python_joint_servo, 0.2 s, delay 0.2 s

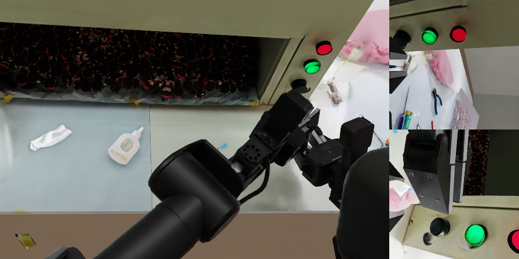R joints 6 -22 16 -93 -16 8 6, 479 -171 53, 85 37 -37, 40 -92 0, 35. L joints -20 9 -52 -83 17 9 1, 471 -166 135, 65 -73 -22, -74 -67 0, 16. Camera 2 204 872, 49 -19 -85, -7 -98 18
right.servo_j([0.102, -0.389, 0.287, -1.628, -0.288, 0.143, 0.113])
right.gripper.move(0.035)
left.servo_j([-0.345, 0.154, -0.911, -1.447, 0.296, 0.152, 0.020])
left.gripper.move(0.016)

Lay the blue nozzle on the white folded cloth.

right.gripper.move(0.000)
left.servo_j([-0.384, 0.169, -0.961, -1.432, 0.346, 0.130, 0.052])
left.gripper.move(0.000)
